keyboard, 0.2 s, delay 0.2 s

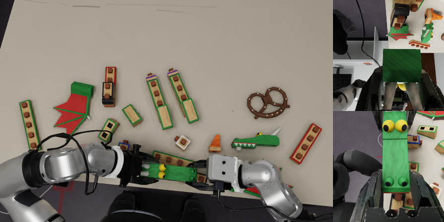R 53 730 81, -84 54 9, 11 0 99, 31. L -25 727 87, 73 68 -8, 11 0 99, 33. Camera 919, 0 95 30, 100 0 0

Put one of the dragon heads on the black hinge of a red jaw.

R> z15 L> w1 x33
